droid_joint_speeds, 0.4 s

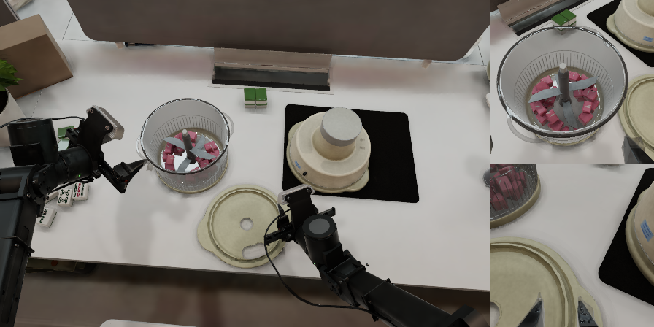R joints 36 94 38 26 6 5, 360 -63 86, 75 42 -52, 48 -88 -3, 23. L joints 12 83 75 -39 39 36, 393 278 253, 63 -52 -58, -64 -77 0, 87. Camera 62 18 901, 44 3 -90, 8 -100 1

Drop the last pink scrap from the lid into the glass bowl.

[0.01, -0.17, 0.00, -0.16, 0.01, 0.01, 0.72, 0.00, 0.00, 0.00, 0.00, 0.00, 0.00, 0.00]
